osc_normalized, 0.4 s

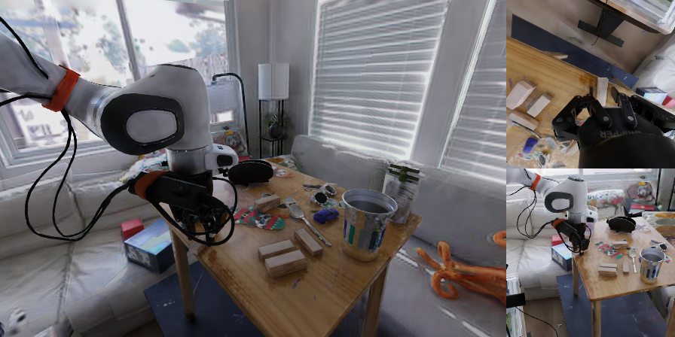R 402 -1 23, -1 1 -100, -35 94 1, 47. Camera 203 -382 355, 64 67 -38, 71 -70 -3

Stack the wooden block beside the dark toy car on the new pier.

[-0.001, 0.002, 0.001, -0.001, -0.004, 0.001, -0.05]
